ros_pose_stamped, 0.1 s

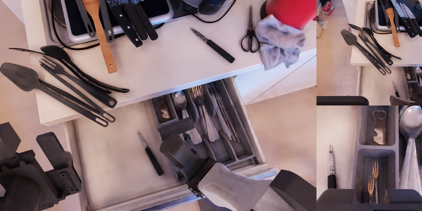R 306 -26 50, 48 12 -87, 12 -99 -6, 10. L 335 218 395, 71 3 -70, 4 -100 0, 74. Camera 287 39 792, 25 -6 -97, -25 -97 0
right_pose: {position: {x: 0.3057, y: -0.0256, z: 0.0502}, orientation: {x: -0.966, y: -0.052, z: -0.250, w: 0.046}}
right_gripper: {position: 0.0103}
left_pose: {position: {x: 0.3352, y: 0.2181, z: 0.3949}, orientation: {x: -0.922, y: -0.017, z: -0.388, w: 0.010}}
left_gripper: {position: 0.0740}

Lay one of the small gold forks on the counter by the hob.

right_pose: {position: {x: 0.3018, y: -0.0278, z: 0.0456}, orientation: {x: -0.967, y: -0.053, z: -0.244, w: 0.041}}
right_gripper: {position: 0.0102}
left_pose: {position: {x: 0.3351, y: 0.2181, z: 0.3947}, orientation: {x: -0.922, y: -0.017, z: -0.387, w: 0.010}}
